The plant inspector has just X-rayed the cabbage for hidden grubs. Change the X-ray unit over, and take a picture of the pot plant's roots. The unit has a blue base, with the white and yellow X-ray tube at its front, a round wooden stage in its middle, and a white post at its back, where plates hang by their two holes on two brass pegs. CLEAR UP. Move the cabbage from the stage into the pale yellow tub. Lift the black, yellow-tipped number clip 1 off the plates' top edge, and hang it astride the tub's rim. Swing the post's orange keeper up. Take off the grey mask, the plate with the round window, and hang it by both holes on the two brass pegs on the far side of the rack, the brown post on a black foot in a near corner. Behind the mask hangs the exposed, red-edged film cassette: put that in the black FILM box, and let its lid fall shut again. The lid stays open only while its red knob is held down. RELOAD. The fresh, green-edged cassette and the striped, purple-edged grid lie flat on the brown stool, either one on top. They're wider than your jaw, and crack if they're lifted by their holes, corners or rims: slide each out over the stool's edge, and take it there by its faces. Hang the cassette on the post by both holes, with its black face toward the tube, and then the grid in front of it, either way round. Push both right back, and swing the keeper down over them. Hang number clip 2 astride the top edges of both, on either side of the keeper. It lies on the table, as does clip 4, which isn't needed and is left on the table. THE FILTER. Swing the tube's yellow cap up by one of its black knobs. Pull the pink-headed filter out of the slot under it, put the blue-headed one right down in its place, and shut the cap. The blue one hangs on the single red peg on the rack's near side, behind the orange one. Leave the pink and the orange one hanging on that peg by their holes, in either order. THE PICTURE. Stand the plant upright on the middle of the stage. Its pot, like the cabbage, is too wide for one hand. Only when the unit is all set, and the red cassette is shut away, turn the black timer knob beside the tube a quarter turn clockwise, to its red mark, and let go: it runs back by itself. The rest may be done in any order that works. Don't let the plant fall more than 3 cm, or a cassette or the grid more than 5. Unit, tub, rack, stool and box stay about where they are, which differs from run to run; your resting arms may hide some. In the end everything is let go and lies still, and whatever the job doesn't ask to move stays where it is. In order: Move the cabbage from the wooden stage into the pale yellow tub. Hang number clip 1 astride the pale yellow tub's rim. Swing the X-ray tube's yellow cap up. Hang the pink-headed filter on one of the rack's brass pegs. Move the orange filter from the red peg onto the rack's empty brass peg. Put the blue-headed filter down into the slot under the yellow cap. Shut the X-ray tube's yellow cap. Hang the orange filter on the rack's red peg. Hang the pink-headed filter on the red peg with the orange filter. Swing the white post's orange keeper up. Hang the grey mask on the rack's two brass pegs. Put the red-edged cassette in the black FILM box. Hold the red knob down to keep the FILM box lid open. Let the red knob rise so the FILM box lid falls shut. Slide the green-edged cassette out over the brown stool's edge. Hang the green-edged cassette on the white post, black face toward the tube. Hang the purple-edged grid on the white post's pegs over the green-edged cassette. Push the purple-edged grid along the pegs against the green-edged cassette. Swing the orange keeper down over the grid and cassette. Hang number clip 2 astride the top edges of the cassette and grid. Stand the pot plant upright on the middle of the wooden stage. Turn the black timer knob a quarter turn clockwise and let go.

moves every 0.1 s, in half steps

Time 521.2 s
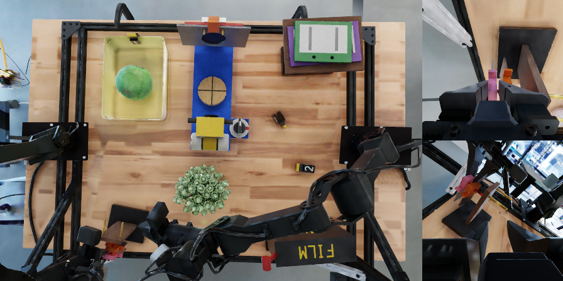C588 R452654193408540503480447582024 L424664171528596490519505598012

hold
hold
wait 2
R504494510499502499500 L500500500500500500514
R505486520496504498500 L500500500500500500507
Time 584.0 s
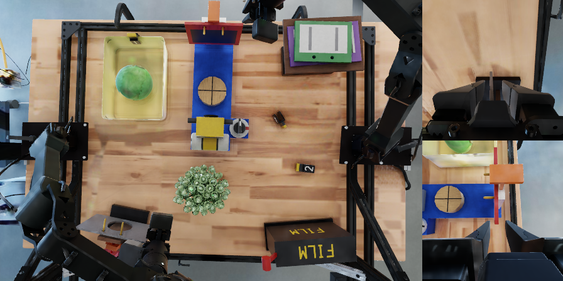C588 R518639324457590503505499600019 L458669183479598505480500402022

R486530500
R489524500
R489524500
R492520500
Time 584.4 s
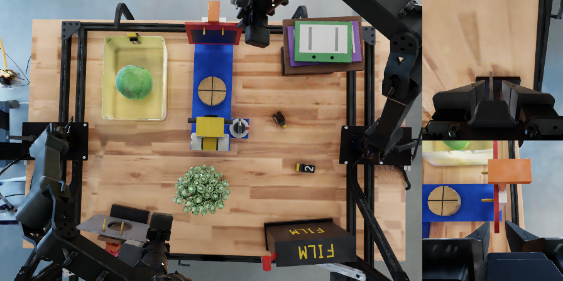C588 R515645324457590503505499600019 L458669183479598505480500402022

R492516500
R492518500
R492520500
R496512498
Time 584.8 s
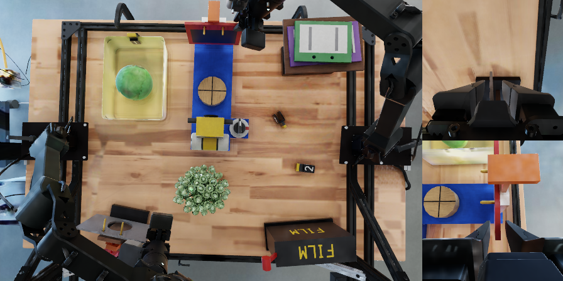C588 R514648324457590503505499600019 L458669183479598505480500402022

R497508500499500501500
R494510500
R494512500
R496510498
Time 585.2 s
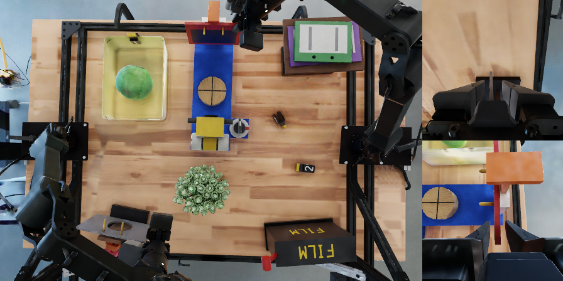C588 R513649324456590502505500600019 L458669183479598505480500402022

R496512498
R496508498
R499506499499500499481
R500502500500500500481
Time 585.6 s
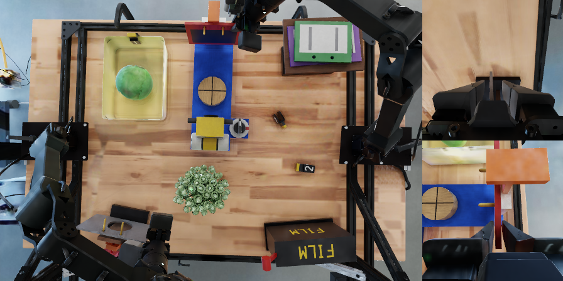C588 R512651324456590502505500600008 L458669183479598505480500402022

R500500500500500500490
R501500501500500500494
R500500500500500500494
R500500500500500500494
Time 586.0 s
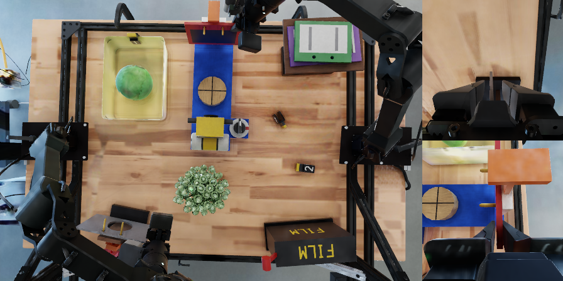C588 R512651324456590502505500600007 L458669183479598505480500402022

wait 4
L504498499497494500500
L509496497494488500500
L511494495493484498500
L510494493493484498500
L513494493490482498500
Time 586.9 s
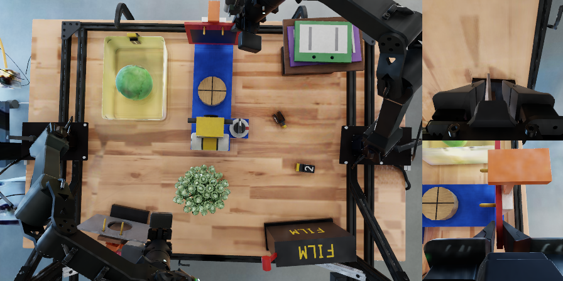C588 R512651324456590502504500600007 L460668182479598498490496401022

L516492493489478497500
L521490493487472498500
L524486491486470497500
L517490492490478498500
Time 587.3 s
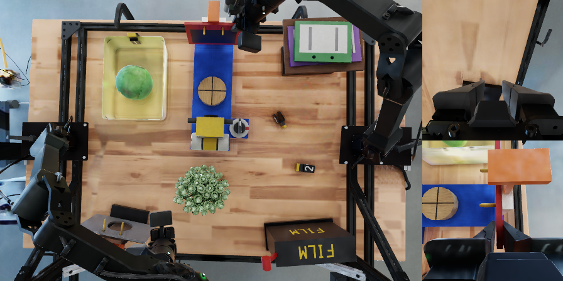C588 R512651324456590502504500600007 L465666180483598487508488401022

L516492493490478498500
L520490492490474498500
L519488493490478498500
L521488493490478498500
